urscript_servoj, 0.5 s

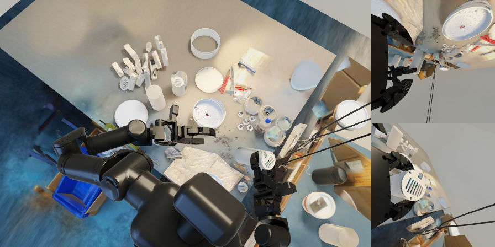R joints 25 -32 10 -128 -56 18 -8, 409 -116 209, 82 47 -34, 25 -82 -52, 82. L joints 34 54 1 -131 133 21 15, 328 114 250, 55 -75 -38, 31 -24 92, 105. Camera 60 57 1280, 23 18 -96, 60 -80 0
servoj([0.4409, -0.5542, 0.1743, -2.2337, -0.9688, 0.3163, -0.1362]) # right
rq_move(55) # right
servoj([0.5959, 0.9359, 0.0250, -2.2798, 2.3131, 0.3678, 0.2539]) # left
rq_move(0) # left

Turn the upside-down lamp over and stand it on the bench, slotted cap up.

servoj([0.3040, -0.5538, 0.3030, -2.2221, -0.7953, 0.4232, -0.2596]) # right
rq_move(102) # right
servoj([0.8687, 1.0136, 0.4938, -2.3652, 2.2081, 0.5517, 0.3201]) # left
